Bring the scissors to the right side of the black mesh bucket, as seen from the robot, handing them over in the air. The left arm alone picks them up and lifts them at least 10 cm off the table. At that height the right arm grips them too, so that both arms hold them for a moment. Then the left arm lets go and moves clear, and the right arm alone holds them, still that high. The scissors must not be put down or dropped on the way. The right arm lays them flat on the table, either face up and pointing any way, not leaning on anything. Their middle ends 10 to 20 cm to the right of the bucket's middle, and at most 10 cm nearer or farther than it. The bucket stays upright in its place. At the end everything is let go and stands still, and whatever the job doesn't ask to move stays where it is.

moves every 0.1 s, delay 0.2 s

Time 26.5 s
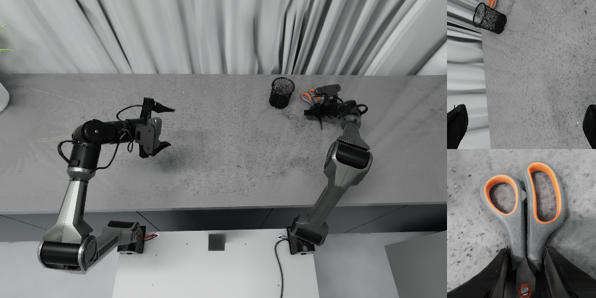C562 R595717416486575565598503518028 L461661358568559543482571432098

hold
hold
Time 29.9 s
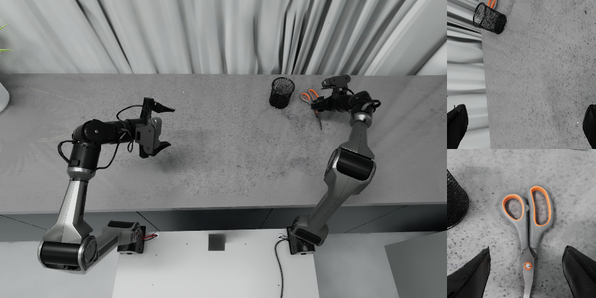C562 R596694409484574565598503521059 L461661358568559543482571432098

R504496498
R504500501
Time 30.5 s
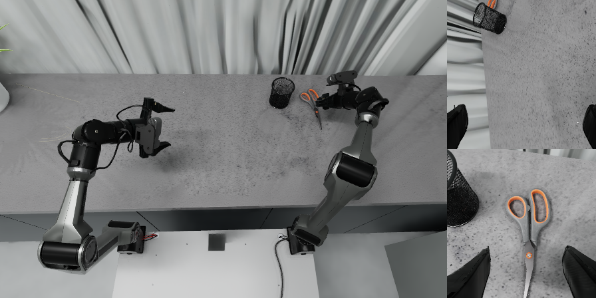C562 R596690407484574565598503521059 L461661358568559543482571432098

R502500502
R502500501
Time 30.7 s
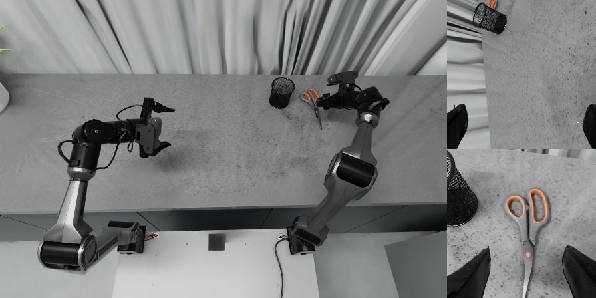C562 R597690407485574565598502520059 L461661358568559543482571432098

hold
hold
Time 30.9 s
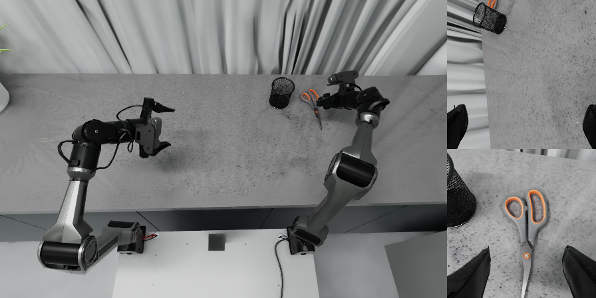C562 R597689407485574566598502520059 L461661358568559543482571432098

hold
hold
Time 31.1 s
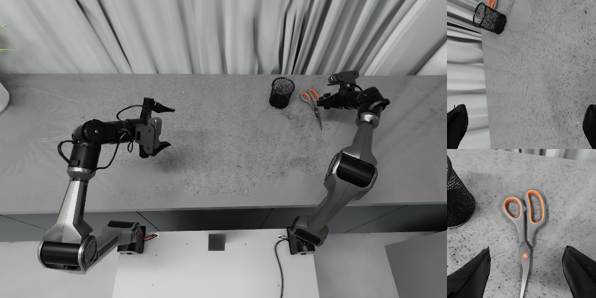C562 R597689407485574566598502520059 L461661358568559543482571432098

hold
hold
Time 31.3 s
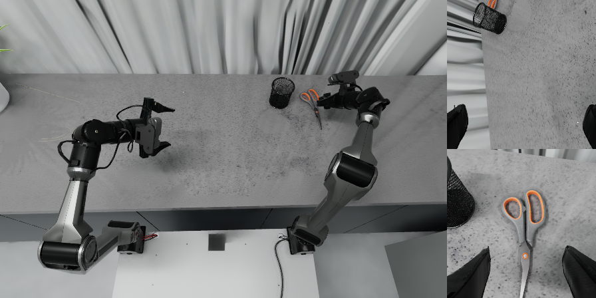C562 R597689407485574566598502520059 L461661358568559543482571432098

hold
hold
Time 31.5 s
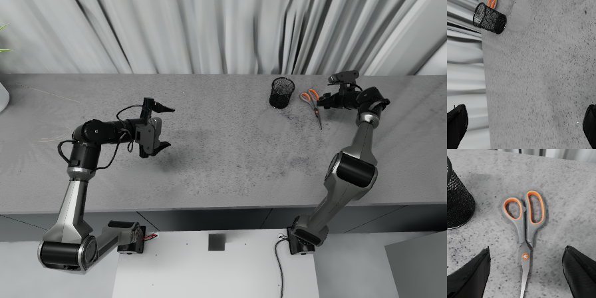C562 R597689407485574566598502519059 L461661358568559543482571432098

hold
hold
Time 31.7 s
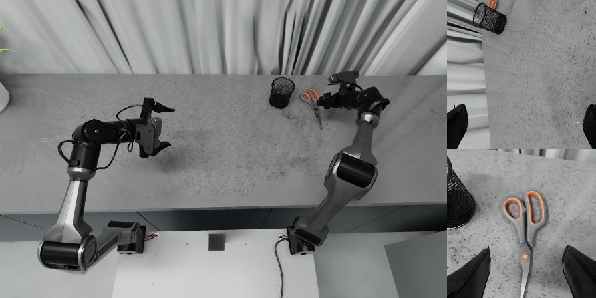C562 R597689407485574566598502519059 L461661358568559543482571432098

hold
hold
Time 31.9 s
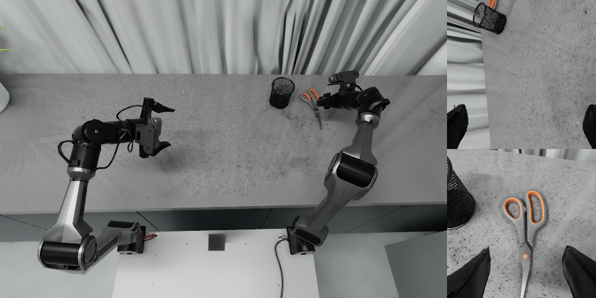C562 R597689407485574566598502519059 L461661358568559543482571432098

hold
hold
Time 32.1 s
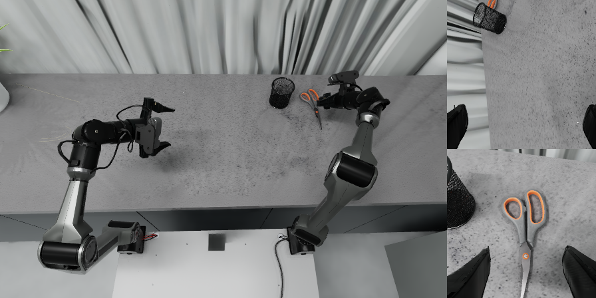C562 R597689407485574566598502520059 L461661358568559543482571432098

hold
hold
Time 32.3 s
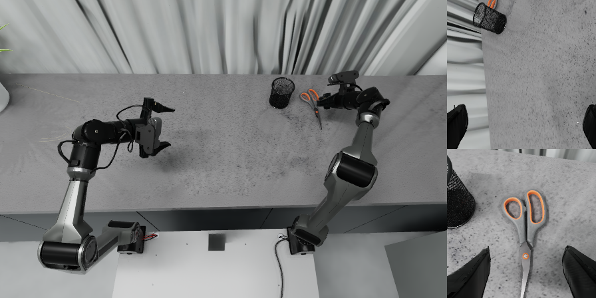C562 R597689407485574566598502520059 L461661358568559543482571432098

done
